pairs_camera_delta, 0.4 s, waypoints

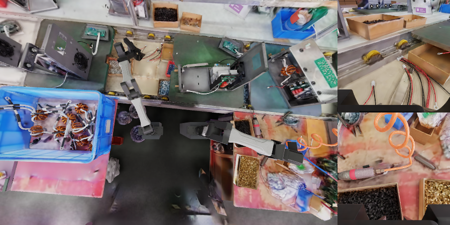R 561 214 680, 59 16 79, -4 99 -17, 30. L -226 -501 903, 69 -62 37, 69 72 -9, 52. Camera 898, 4 -12 -99

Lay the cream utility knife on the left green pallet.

R: position x=+0 y=+0 z=+0 rotation rx=+0.1 ry=+0.0 rz=+0.0 grip=-1 | L: position x=+12 y=-6 z=+11 rotation rx=+0.7 ry=+0.5 rz=+1.2 grip=-1
